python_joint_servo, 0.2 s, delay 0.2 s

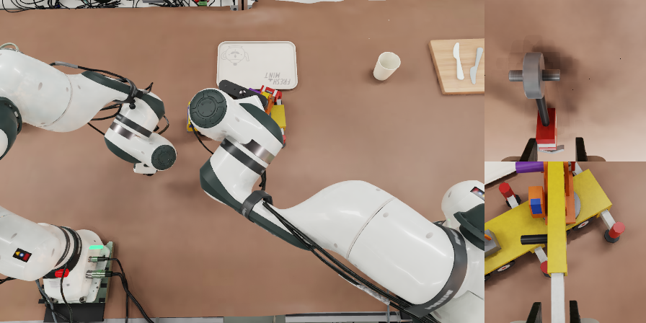R joints 131 42 -75 -105 23 118 77, 293 25 230, 31 -14 -94, -45 -90 -2, 25. L joints -23 16 -15 -150 86 129 21, 395 392 33, 52 50 -69, -68 73 2, 34. Camera -86 10 1033, 35 1 -94, -1 -100 -1
right.servo_j([2.280, 0.731, -1.302, -1.834, 0.407, 2.066, 1.347])
right.gripper.move(0.025)
left.servo_j([-0.405, 0.278, -0.265, -2.614, 1.504, 2.257, 0.371])
left.gripper.move(0.034)

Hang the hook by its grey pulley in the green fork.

right.gripper.move(0.026)
left.servo_j([-0.396, 0.323, -0.257, -2.592, 1.573, 2.279, 0.306])
